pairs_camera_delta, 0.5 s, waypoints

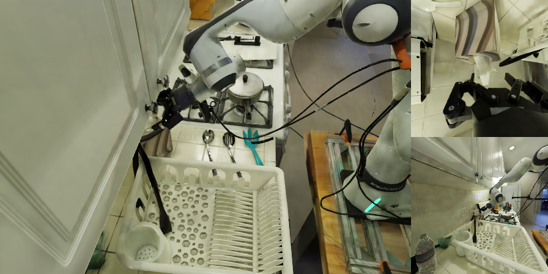R -181 -57 941, -84 51 18, 30 72 -63, 84. Camera 852, 0 -66 -75

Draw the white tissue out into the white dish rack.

position x=-23 y=+8 z=+10 rotation rx=+0.0 ry=+0.1 rz=+0.5 grip=-1
